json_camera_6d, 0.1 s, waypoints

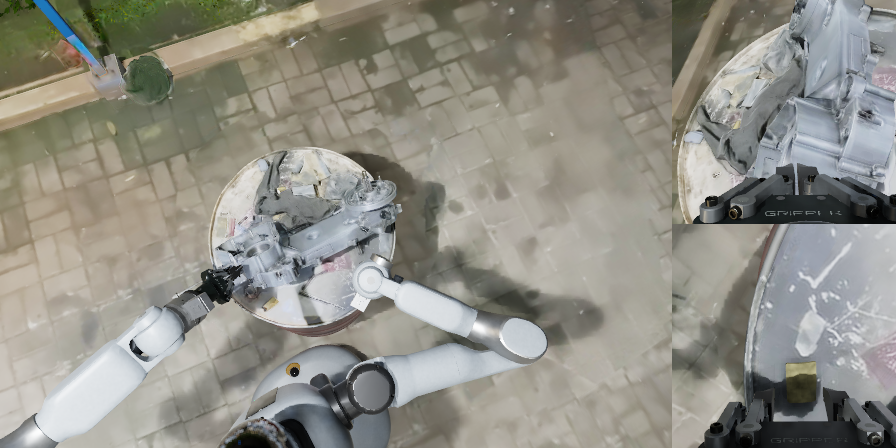R 109 144 1367, 6 3 100, -88 -48 7, 39. L -248 111 1162, 39 -38 84, 51 85 15, 4. Camera 1386, 0 -27 -96
{"right": {"position": [0.109, 0.144, 1.367], "rotation": [-0.479, 0.878, 0.002, -0.876, -0.478, 0.070], "gripper": 0.039}, "left": {"position": [-0.248, 0.111, 1.162], "rotation": [0.766, -0.371, -0.525, 0.510, 0.848, 0.145], "gripper": 0.004}}

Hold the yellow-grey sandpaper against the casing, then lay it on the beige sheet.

{"right": {"position": [0.107, 0.144, 1.377], "rotation": [-0.436, 0.899, 0.038, -0.892, -0.437, 0.113], "gripper": 0.037}, "left": {"position": [-0.247, 0.110, 1.162], "rotation": [0.765, -0.371, -0.527, 0.511, 0.847, 0.147], "gripper": 0.004}}
